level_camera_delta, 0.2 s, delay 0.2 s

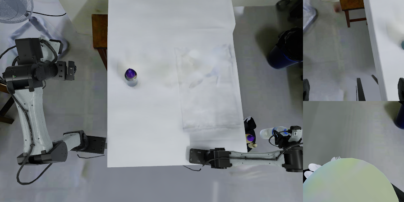R 738 1161 100, -8 64 77, 100 1 9, 62. L -325 762 307, 5 88 47, 99 0 -11, 98. Camera 1081, 2 97 23, 100 -2 0

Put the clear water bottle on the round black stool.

R502567500500500499460 L500500500
